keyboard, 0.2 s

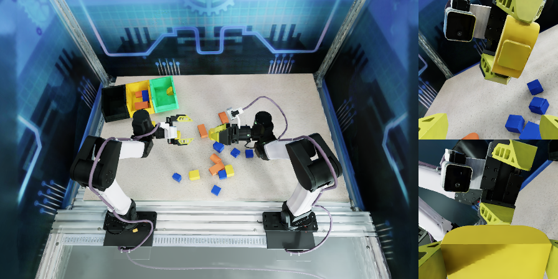R -2 741 442, -100 1 2, 2 70 71, 63. L -93 751 468, 100 4 8, 4 50 -87, 62. Camera 943, -2 87 49, 100 3 0

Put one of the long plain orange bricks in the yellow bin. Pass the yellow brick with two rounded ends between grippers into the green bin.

R> x17 L> d19 r2 s8 i4 e2 l1
